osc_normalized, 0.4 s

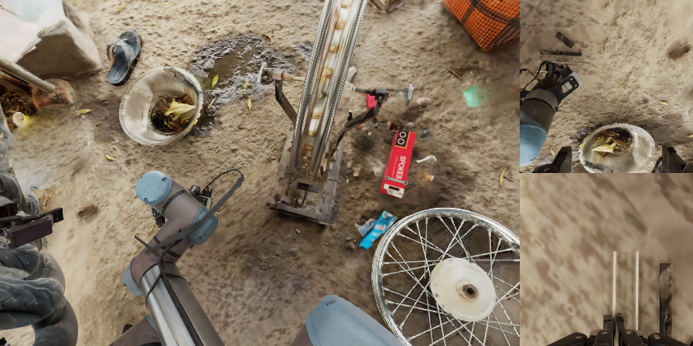R 450 206 28, 0 -1 -100, -100 5 0, 5. L 366 367 421, 47 3 -88, -2 100 2, 87. Camera 364 -80 845, 28 11 -95, 15 -99 -8

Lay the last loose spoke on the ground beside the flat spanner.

[-0.004, 0.001, -0.051, 0.003, -0.001, -0.008, 0.57, 0.000, 0.000, 0.000, 0.000, 0.000, 0.000, -0.99]
